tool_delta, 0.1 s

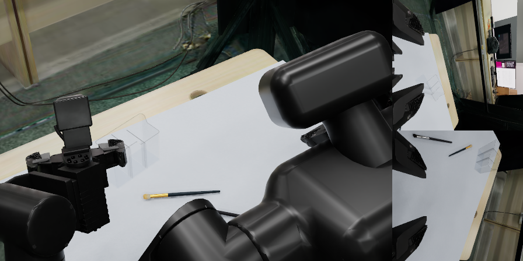R 230 903 992, -60 72 36, 47 -4 88, 82. L -210 777 797, -24 47 85, 96 1 27, 82. Camera 1009, 0 68 74, 100 0 0

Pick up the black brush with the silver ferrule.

R521467458505470498500 L493511489492487505500
